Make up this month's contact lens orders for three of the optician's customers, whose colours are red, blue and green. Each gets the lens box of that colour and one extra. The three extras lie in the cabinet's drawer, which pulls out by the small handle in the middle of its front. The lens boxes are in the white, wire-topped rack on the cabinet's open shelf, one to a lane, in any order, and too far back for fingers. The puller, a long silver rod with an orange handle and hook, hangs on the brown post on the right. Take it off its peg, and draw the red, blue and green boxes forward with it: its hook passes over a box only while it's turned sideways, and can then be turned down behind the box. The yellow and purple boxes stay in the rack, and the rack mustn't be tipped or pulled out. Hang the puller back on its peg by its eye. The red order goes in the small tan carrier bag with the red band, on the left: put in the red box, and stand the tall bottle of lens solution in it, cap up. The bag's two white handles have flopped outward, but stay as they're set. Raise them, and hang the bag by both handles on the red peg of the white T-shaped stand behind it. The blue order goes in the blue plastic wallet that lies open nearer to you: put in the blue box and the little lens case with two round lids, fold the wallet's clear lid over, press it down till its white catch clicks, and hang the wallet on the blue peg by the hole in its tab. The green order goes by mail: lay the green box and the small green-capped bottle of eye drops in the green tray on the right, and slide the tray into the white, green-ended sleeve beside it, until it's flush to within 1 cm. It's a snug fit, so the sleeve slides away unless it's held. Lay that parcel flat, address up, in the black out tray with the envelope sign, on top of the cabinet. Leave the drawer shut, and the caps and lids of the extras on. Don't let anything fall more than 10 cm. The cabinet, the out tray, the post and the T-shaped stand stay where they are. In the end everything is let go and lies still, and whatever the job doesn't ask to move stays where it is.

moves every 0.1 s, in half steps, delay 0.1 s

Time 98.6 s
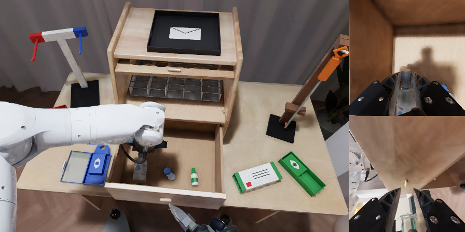C556 R497683287436517575511599487028e595627198 L472687335480597515598521498023e419593299

L500496502
L500496502
L500496502
L500496502
L500496502
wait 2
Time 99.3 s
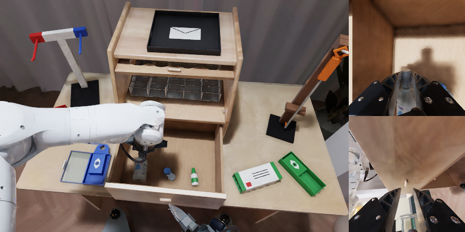C556 R497683287436517575511599487028e595627198 L472687335480597515598521498023e418593299

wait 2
R494492498500494498511 L496490502500498496490
R488486495498488496511 L492478503501494492490
R474466494495478492505 L490458507503490484490
R465454490493470488500 L488444507502488476490
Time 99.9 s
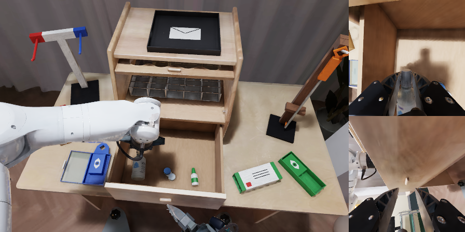C556 R496682286431521570515598486038e597625200 L470683336483598514599516502023e414591297

R461444491495466488500 L485436511504486474490
R461444489495466488500 L485436509504486474490
R466444494497466488500 L483438511508488475490
R470446498497466488500 L477442514511488479490
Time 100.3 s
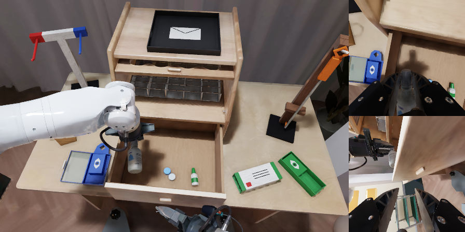C556 R488673282419532549528595484038e603620209 L466670338500599517599498512023e401587290

R482450505499470484500 L473448516515490481490e443508454
R491452511503472482500 L469452518519490483490e444514450
R501456518505472480500 L463462519523492486490
R510460525506474477500 L461464523527494488490
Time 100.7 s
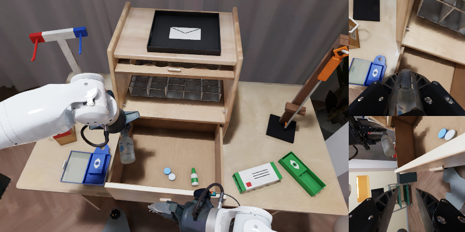C556 R485665282415544528543590488038e604620218 L459660342511595529597483519023e389587279

R521464537508476475500 L456470525530494492490
R529466540510478473500 L450472528534494496490
R540474549512480471500 L448478526536496496490
R544478549512480471500 L448482524536496496490
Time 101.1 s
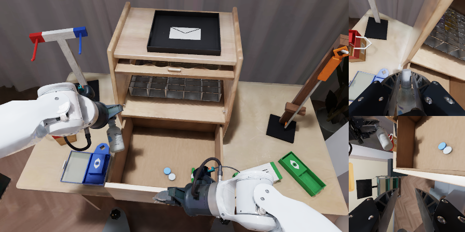C556 R491660287421560515561579500038e604623229 L448652349513584552595474518023e379588267

R544488549510486469500 L448484524534496498490
R541496547510488467500 L448484524534496498490
R537504542508488467500 L448486524534494498490
R535512540506492468500 L446486524534496498490
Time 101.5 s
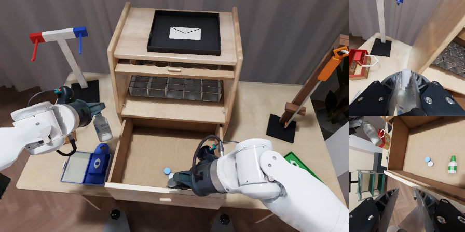C556 R500659296436577510577562512038e601623242 L436647356512566574594467513023e373590254

R530522534504496468500 L445490522534496500490
R528530530502498466500 L441494520532494502490
R526540526499500464500e480484564 L443502516530496506490
R524546526499502464500e478480562 L439504514533496508490
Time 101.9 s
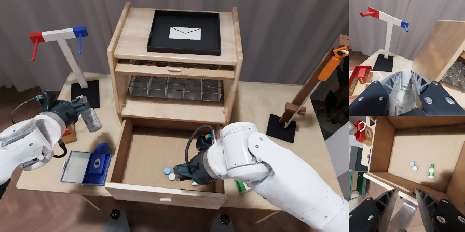C556 R508665302458590510590541515038e597624254 L424643362509544589594465507023e371592246

R528550526499504462500 L439512510531498510490
R524550522499504462500 L436516508529498514490
R522552523499504464500e475452568 L434522507527496518490
R528552524499504462500 L434526503527496520490
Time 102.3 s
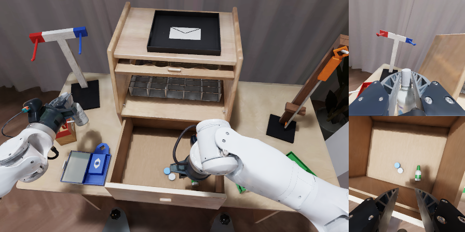C556 R513675307483598511598515511038e591620266 L411643365504521598596473501023e370593243

R532550526499504460500 L440530500527498520490
R526544522500504466500e458448563 L446532500523498520490
R521528519500502476500 L464526501513500515490
R515516511501500484500 L470520500511498511490e503520508
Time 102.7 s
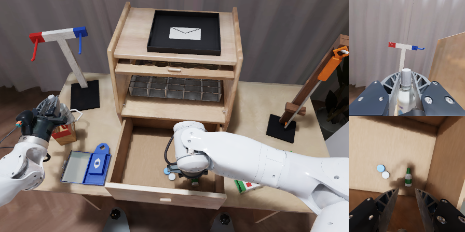C556 R518684312508599510599492508038e584610279 L399647365501502600599487500023e371595246

R508512505501502490500 L474514500513500511490e505522508
R506510506500502494500e487468519 L474512500513500509490
R506506506500500494500e489462519 L480508501511500507490
R509502507501500492500 L486510501506500506490
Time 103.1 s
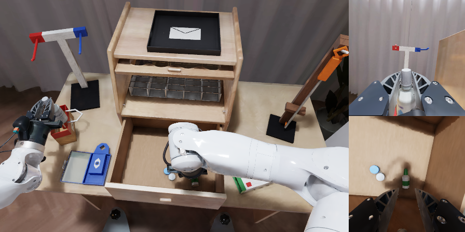C556 R519687313514599509599485507038e581607282 L393649365500493600600494500023e372598248

R502504504 L492510499504500504490
Re493468511 L492510499504500504490
Re495458512 L492510499504500506490
R506496506 L490510499506500506490
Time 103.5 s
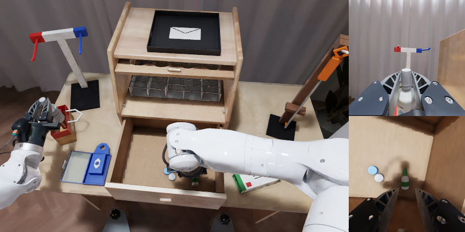C556 R519688313516598509598484507038e579602285 L390650366499489599600497500023e373600250

R504498502 L492510499506500506490
Re496478506 L496508498
Re496476506 L500506498e500508494
R504498502 L504504498
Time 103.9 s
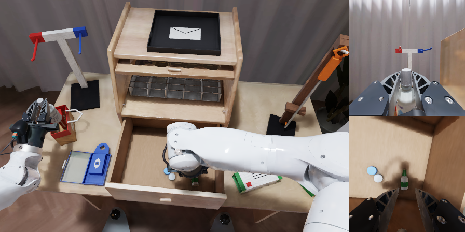C556 R520688313516598510598483507038e579599286 L388651366499486599600500501023e373601251

hold
hold
hold
hold
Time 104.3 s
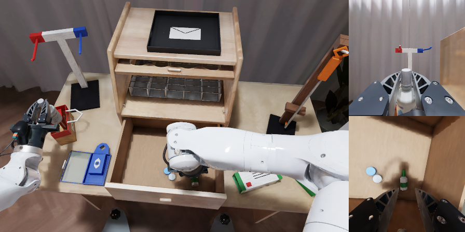C556 R520688313517598510598483507038e578598286 L388651365499486599600500501023e373602250

hold
hold
hold
L500510498496500498490
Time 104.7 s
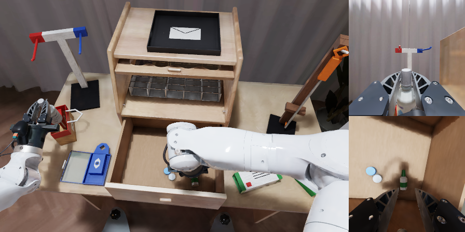C556 R520687313517598510598483507038e578597286 L389651365499486599600500501023e373602250

L500522496
L500542496496500500490
L500560496494500500490
L498568496
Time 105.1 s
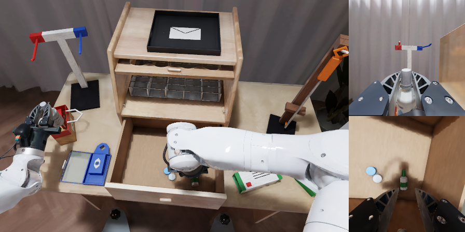C556 R520687313517598510598483507038e578597286 L389657365500488599600499500023e374604252

L498564498
L500544500e512538501
L496532502e510536495
L496530502
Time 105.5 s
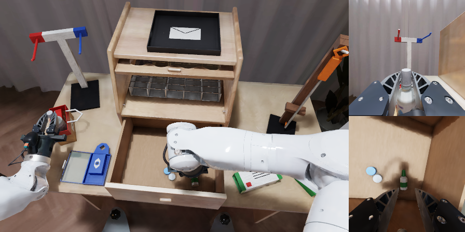C556 R520687313517598510598483507038e578597286 L389668364500490599600500500023e377611254

L500532500
L498526500
L498516502
L498512502
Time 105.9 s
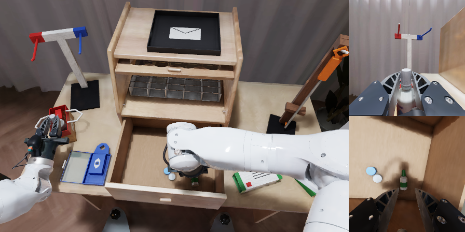C556 R520687313517598510598483507038e578597286 L389673364500489599600500500023e379616254

L500514500
L500516500e507524489
L500516502e507524489
L496510502
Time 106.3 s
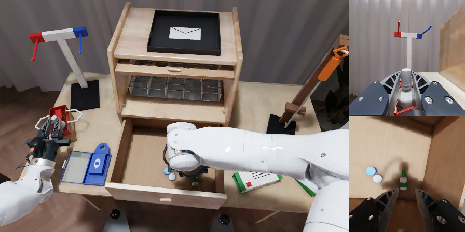C556 R520687313517598510598483507038e578597286 L389676364500489599600500500023e380619253

L498508500
L500510500
L502508500500498498517
L500504500500498500517e503512492
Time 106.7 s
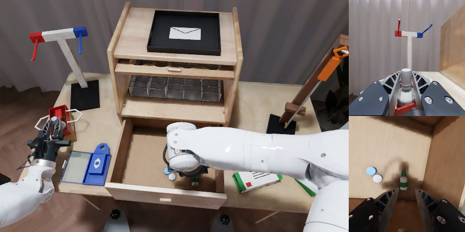C556 R520687313517598510598483507038e578597286 L389678365500489599600500500024e381621253

L500502500500500500514e501510490
hold
hold
L500504500
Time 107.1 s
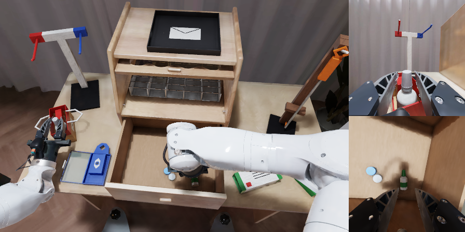C556 R520687313517598510598483507038e578597286 L389677365500489599600500500039e381622252

hold
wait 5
R498510500
R498518500
R502536502500498500500
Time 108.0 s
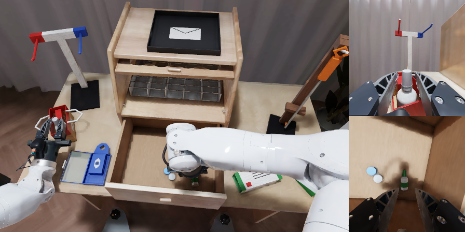C556 R519688313516598510598483507038e578597286 L389678365499489599600500501039e381622252

R502548502e485496509
R504552498e481494511
R508546503
R506534504
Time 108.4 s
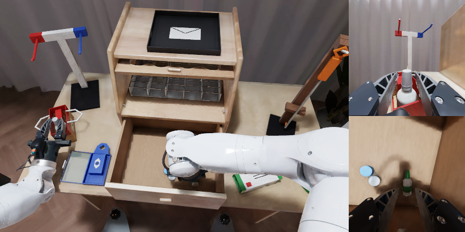C556 R519697313515598510598484508038e575598288 L389678365499489599600500501039e381622252

R504524498
R502512502500500500473
R502506500500500500473e496494504
R502502502500500498486e496492504
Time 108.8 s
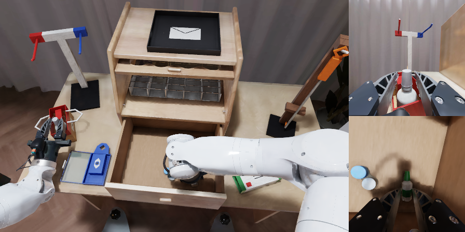C556 R519701313516598510598484508025e574600288 L389678365499489599600500501039e381622252

R504502502500500498488
R504502502500500500489
R504502500500500500488
R504490500
